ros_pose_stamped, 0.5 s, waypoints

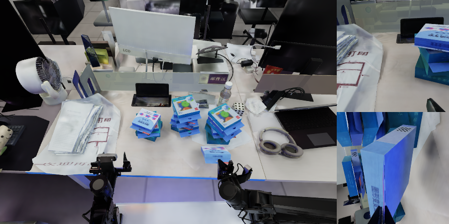R 204 -152 138, 94 12 -31, -32 2 -95, 2. L 244 313 142, 99 5 -15, 4 -100 -7, 88. Camera -99 62 858, 63 1 -77, -1 -100 -2
right_pose: {position: {x: 0.2036, y: -0.1518, z: 0.1379}, orientation: {x: -0.592, y: 0.553, z: -0.375, w: 0.451}}
right_gripper: {position: 0.0018}
left_pose: {position: {x: 0.2444, y: 0.3127, z: 0.1423}, orientation: {x: -0.759, y: 0.010, z: -0.649, w: 0.040}}
left_gripper: {position: 0.0878}

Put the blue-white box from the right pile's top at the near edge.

right_pose: {position: {x: 0.2010, y: -0.1448, z: 0.0814}, orientation: {x: -0.621, y: 0.593, z: -0.314, w: 0.404}}
right_gripper: {position: 0.0000}
left_pose: {position: {x: 0.2444, y: 0.3127, z: 0.1424}, orientation: {x: -0.759, y: 0.010, z: -0.649, w: 0.040}}
